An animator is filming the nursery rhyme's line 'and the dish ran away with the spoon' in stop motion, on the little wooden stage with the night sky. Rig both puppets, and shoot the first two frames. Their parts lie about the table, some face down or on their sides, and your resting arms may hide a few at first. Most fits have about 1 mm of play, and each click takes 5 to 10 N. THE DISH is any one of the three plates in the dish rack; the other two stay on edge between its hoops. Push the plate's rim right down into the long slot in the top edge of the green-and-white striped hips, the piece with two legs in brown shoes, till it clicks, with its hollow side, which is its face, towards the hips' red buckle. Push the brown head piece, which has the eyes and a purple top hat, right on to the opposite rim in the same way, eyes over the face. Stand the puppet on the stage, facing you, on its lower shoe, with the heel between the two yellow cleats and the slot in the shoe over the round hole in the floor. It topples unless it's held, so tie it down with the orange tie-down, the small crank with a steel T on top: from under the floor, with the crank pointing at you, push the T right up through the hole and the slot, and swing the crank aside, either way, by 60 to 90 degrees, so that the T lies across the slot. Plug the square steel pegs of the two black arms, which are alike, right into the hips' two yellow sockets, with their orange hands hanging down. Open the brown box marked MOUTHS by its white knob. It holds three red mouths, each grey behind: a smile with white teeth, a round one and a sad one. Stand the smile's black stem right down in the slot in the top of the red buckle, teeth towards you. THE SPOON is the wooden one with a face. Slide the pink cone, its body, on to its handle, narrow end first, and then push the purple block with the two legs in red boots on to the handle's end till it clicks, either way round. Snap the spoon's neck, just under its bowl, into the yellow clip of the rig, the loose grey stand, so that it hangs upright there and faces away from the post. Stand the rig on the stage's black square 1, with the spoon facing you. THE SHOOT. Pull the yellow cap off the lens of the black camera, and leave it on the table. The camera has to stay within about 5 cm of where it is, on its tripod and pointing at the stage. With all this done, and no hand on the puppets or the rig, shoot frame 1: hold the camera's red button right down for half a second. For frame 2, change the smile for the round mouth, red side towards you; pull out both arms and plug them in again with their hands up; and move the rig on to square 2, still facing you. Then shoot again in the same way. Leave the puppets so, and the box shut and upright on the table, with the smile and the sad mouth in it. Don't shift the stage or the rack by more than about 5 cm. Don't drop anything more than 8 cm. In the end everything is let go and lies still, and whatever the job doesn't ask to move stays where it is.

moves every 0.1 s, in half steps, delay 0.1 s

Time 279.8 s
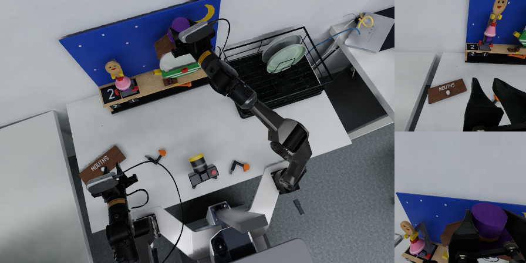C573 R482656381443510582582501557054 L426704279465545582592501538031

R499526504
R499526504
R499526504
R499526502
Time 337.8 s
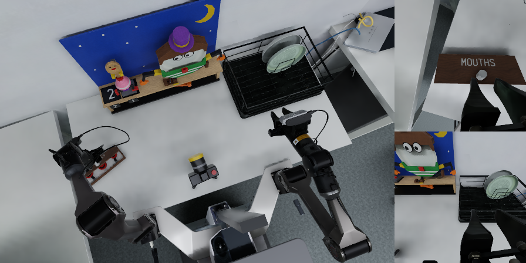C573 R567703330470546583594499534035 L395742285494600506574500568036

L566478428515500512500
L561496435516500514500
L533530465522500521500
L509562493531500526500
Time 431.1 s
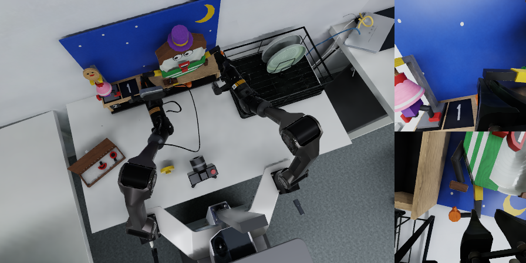C573 R514710390448501585477403488035 L443714368461495592587530539011

R511510481
R510510484
R506510489
R505510493
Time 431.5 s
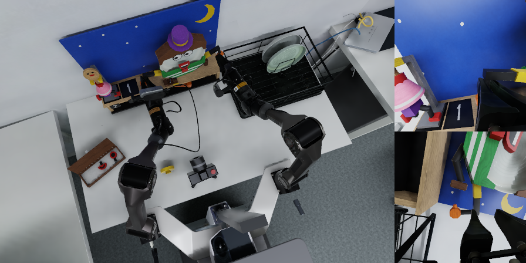C573 R516709388448501585477403487035 L443714368461495592587530539011

R502508494
R502508494
R502510494
R501510496
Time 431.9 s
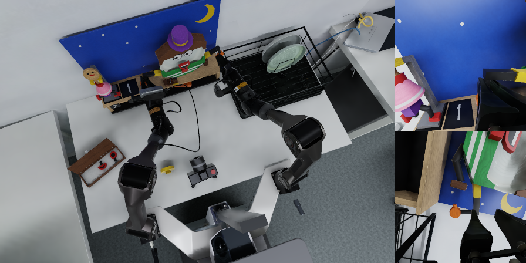C573 R516710387448502585477403488035 L443714368461495592587530539011

R501506498
hold
hold
hold
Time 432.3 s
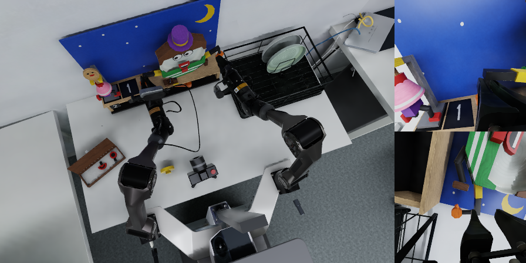C573 R516710387447502585477404488035 L443714368461495592587530539011

R500500506499496497500
R500500511497490497500
R500498517495488496500
R501494522495486496500
R500492523497486497500
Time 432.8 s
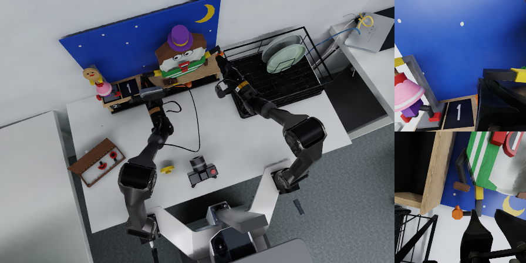C573 R515711388443504582476404488035 L443714368461495592587530539011

R502496520497490497500
R501502515
R500508511
R502508511
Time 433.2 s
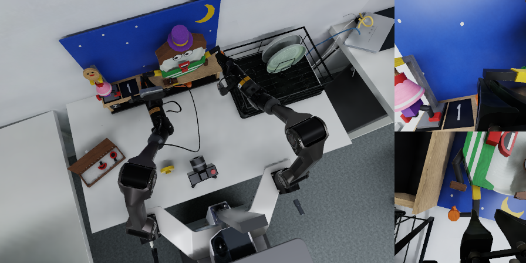C573 R515709389437505578476404487035 L443714368461495592587530539011

R504508512
R504506512
R503504510
R502502505
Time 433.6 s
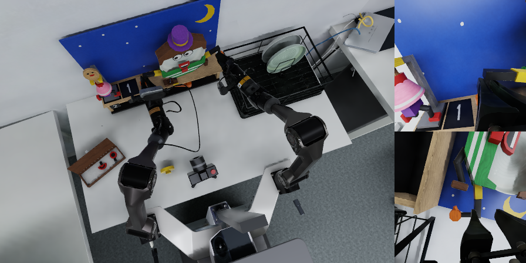C573 R515710390438506578476404488035 L443714368461495592587530539011

hold
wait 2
R491502514
R485502524
R482502528
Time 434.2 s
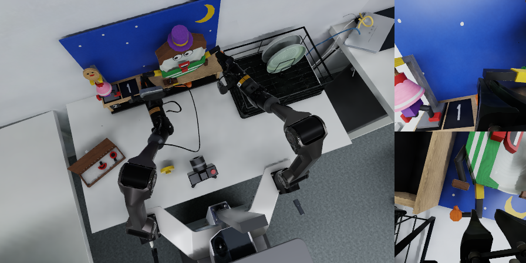C573 R515710391438506578475404488035 L443714368461495592587530539011

R481502523
R481502517
R483502513
R484500509
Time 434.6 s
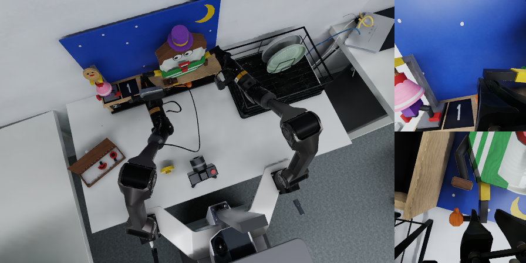C573 R513711396439506579475404488035 L443714368461495592587530539011

R483500507
R481500506
R480500508
R486500504
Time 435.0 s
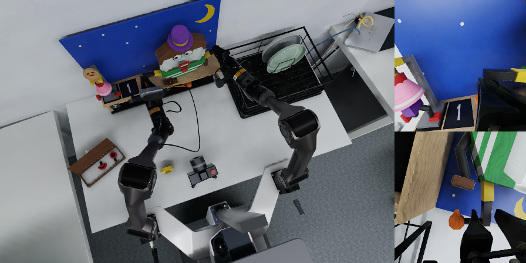C573 R511711399439507579474404488035 L443714368461495592587530539011

R489498500
R491498495
R493498495
R493498495
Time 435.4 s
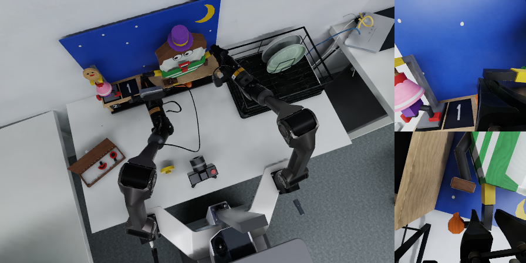C573 R511711399439507579475404489035 L443714368461495592587530539011

R493498495
R493498495
R497498497
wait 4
R500498500499502502465
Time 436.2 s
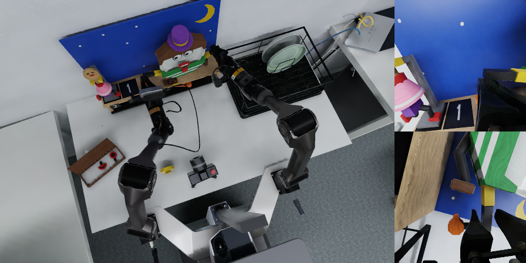C573 R510711399439507579475404489035 L443714368461495592587530539011

R500500500500502500465
R500500500500502500478
R500498500503500499487
R500498500502500501487
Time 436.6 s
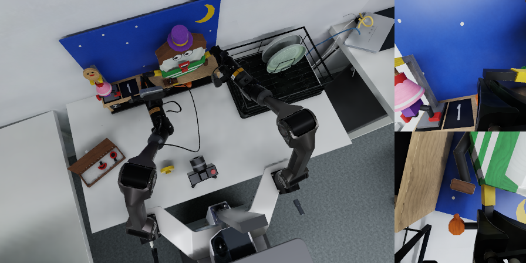C573 R510711399439507579475404489014 L443714368461495592587530539011

R500498500500500500487
R499498497
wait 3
R509498505 L491496495
R518496510 L484492492
R514496509 L486494493
R518494510 L482492492
R521492514 L474490489
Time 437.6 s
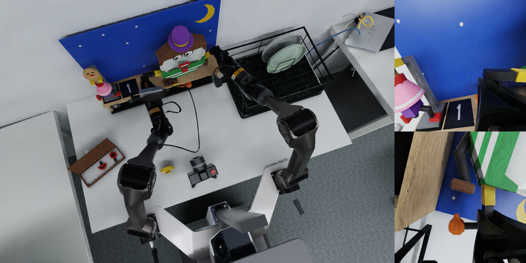C573 R510711399438507578475404490014 L443713367462496592588531537011

R526490516 L470490488
R531488519 L467488486
R535486521 L474490489
R538484524 L480492491
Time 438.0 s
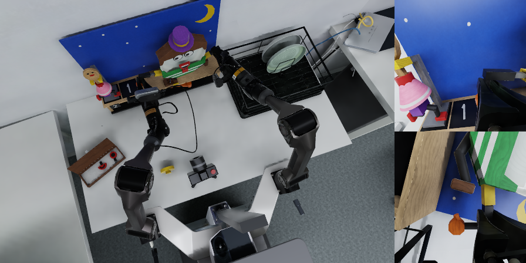C573 R511711399437508577475404490014 L439712366461496592588529538011

R538484524502506501490 L485492495
R538484524504508501490 L491494497
R538484524504508501490 L496494499
R538484524504508501490 L498496499
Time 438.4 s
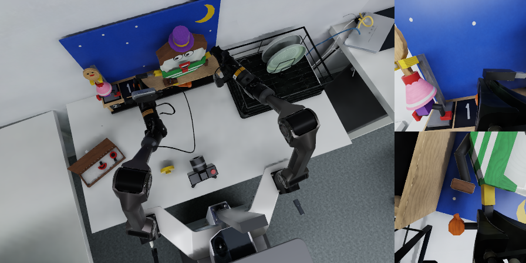C573 R511711399436508576475404490014 L437712365461496592587529539011

R538484524504508501490 L498496499
R538484524504510501490 L498496499
R536486523501510503490 L498496499
R534486523501508503490
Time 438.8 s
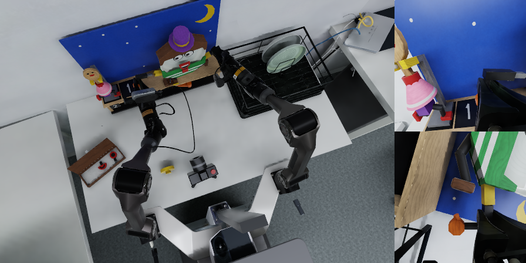C573 R511711399435509576474404489014 L437712365461496592587529539011

R535486521501508503490
R535486521501510503490
R534486523501510504490
R534486523501510503490
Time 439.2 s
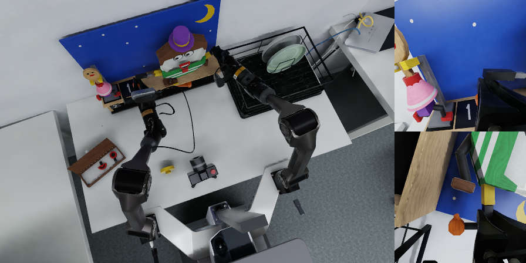C573 R511711399435509576474404488014 L437711365461496592587530538011

R534486523501510504490
R534486523501510504490
R534486523501510504490
R535486521501510504490
R534486523501510504490
R500500500500500500490
hold
R503498503
R503498503
R506498500500506500490
R507498498502508501490
R508498496503512499490
R503500491500512500490
R493506485501510498490
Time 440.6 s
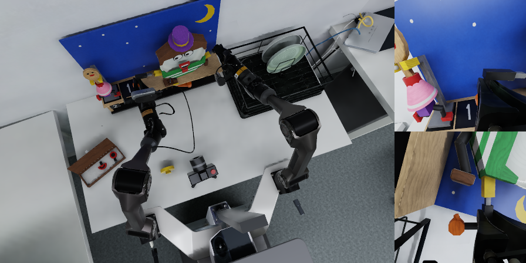C573 R514710400440507580473404488014 L437711365461496592587530538011

R486510480501508498490
R481512476499506496490
R478512473499504496490
R477512475
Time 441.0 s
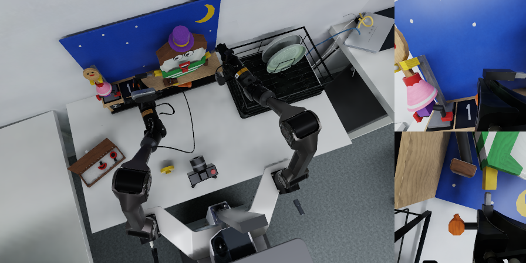C573 R516709400447506584472405489014 L437711365461496592587530538011

R476512477
R474514478499494497490
R473512480499494497490
R473512480498494499490
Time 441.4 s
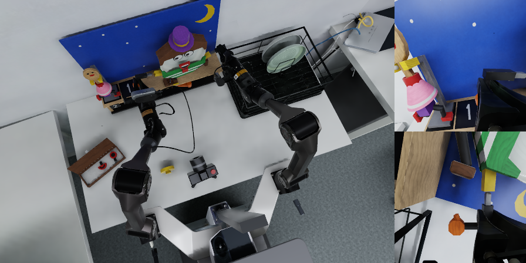C573 R516709400448506586471405489014 L437711365461496592587530538011

R473510480498492499490
R478508484498494499490
R485506488
R492504493
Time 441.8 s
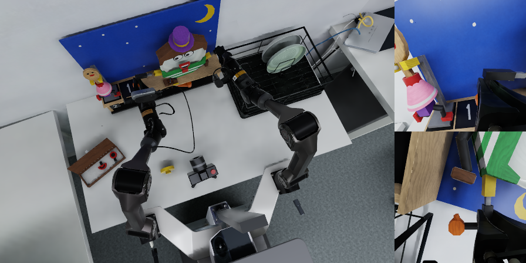C573 R514710398447507585471405489014 L437711365461496592587530538011

R497502497
hold
hold
R509496503
R516494508
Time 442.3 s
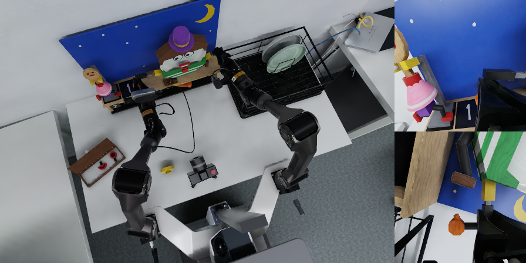C573 R513711397446507584471405490014 L437711365461496592587530538011

R513494505
R518492508
R522492510
R522492510
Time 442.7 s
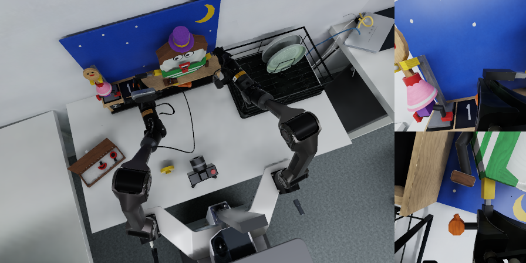C573 R514710397445507584471405489014 L437711365461496592587530538011

R522492510
R524492510
R522492510
R516496508
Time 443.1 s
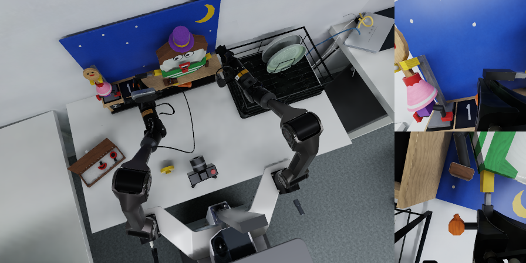C573 R517709399445506584472405489014 L437711365461496592587530538011

R513500507
R511502506
R511502506
R509502505
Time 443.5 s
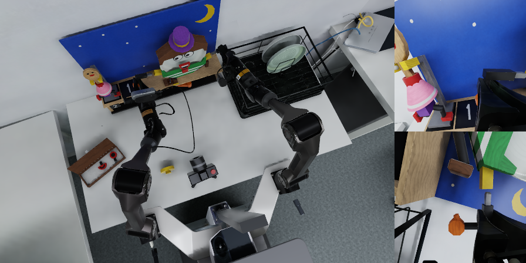C573 R517708399445506584472405489014 L437711365461496592587530538011

R507502505
R505500504
hold
hold
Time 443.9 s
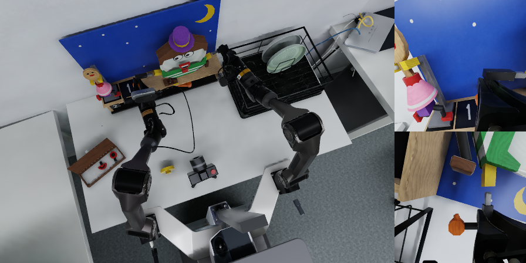C573 R518709399446507584471405490014 L437711365461496592587530538011

hold
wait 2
R517484489490506511490 L498478480486504504490
R535468478479510522490 L496456463472508507490
R533472480480508521490 L495458465474508508490
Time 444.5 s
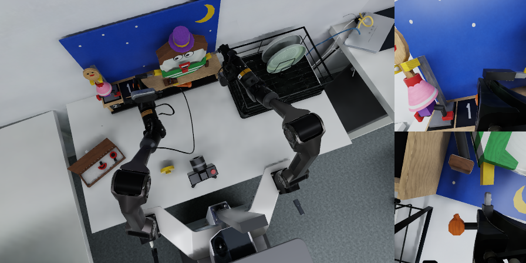C573 R519707398447508584473404492014 L437710363463499593588532536011

R539476473474510525490 L510466465474514508490
R544480466469512527490 L523482466470522508490
R551482458465514532490 L542496466464532511490
R554478455465516534490 L549502468466536512490
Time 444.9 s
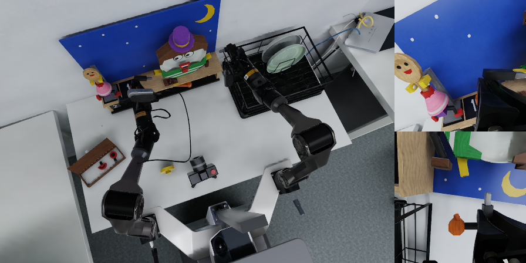C573 R526700394451511586486401505014 L439702357472511595588542521011

R553482451466516537490 L555514470468536514490
R552486448466516537490 L561522472469538517490
R551492446465516539490 L561530471469538517490
R551494446465516539490 L561536471469538517490
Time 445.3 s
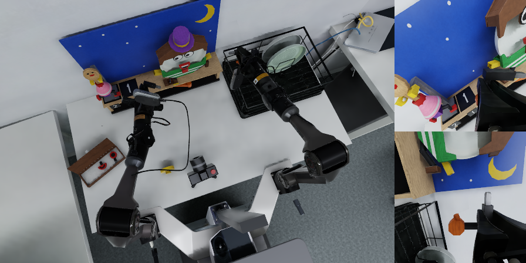C573 R534694385456516588507403522014 L448703352490526596587549495011

R550498443465516539490 L557544469468536518490
R548502441465518539490 L556548469466536518490
R546502440467516539490 L552552467467534516490
R544500441471516541490 L550552465467534516490
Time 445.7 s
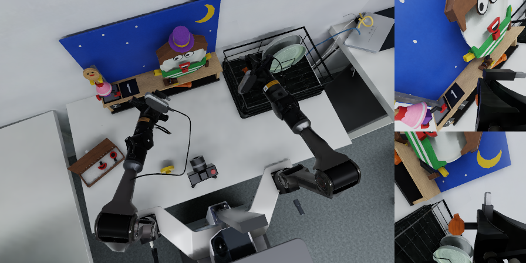C573 R543691375461523589533413537014 L458712346508546588576554465011

R545510439469518540490 L549552464467534516490
R545520437466518537490 L547554463467532516490
R544526435466518537490 L543558462464532517490
R540528434465518539490 L539564461464532519490
